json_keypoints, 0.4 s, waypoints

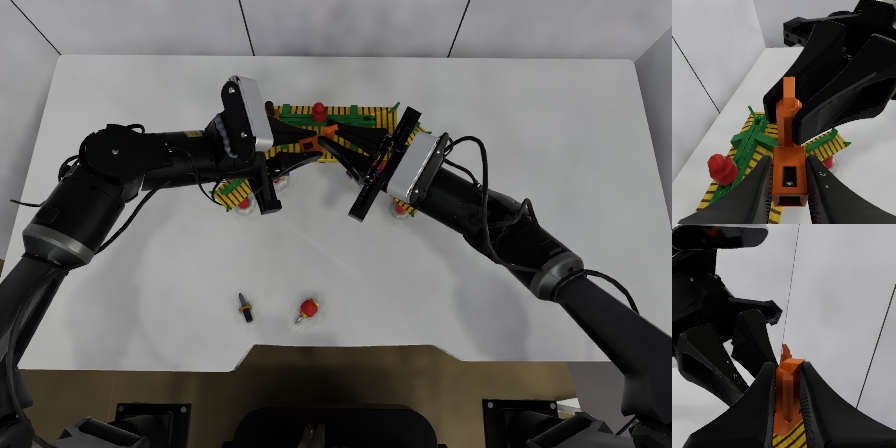R 368 5 296, 48 87 9, 86 -49 14, 14. L 368 34 269, 32 -84 -45, -95 -27 -17, 20. Camera 121 4 750, 29 0 -96, 0 -100 0
{"right": {"points": [310.7, -99.8, 285.8, 353.8, 13.2, 293.8, 382.7, -3.2, 298.7]}, "left": {"points": [329.8, 134.6, 323.0, 349.4, 28.9, 266.1, 387.0, 39.8, 272.7]}}

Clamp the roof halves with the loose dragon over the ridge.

{"right": {"points": [310.7, -99.5, 285.8, 359.8, 10.1, 294.8, 377.0, 0.3, 297.7]}, "left": {"points": [329.9, 134.9, 323.0, 342.8, 27.2, 264.9, 394.2, 42.1, 274.0]}}
